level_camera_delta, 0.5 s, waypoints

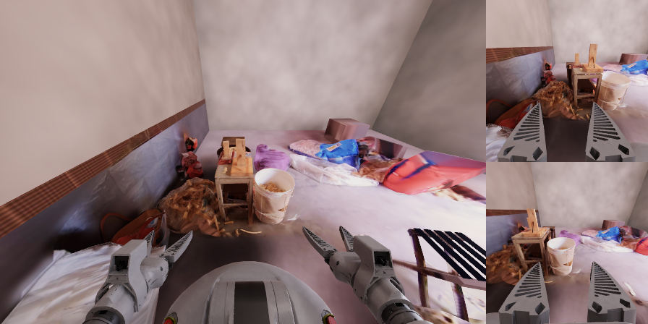R 280 453 301, 0 36 93, 100 -1 0, 119. L -244 458 288, -1 39 92, 100 2 0, 119. Base. Camera 999, 0 51 86, 100 0 0

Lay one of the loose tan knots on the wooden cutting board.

B525500500
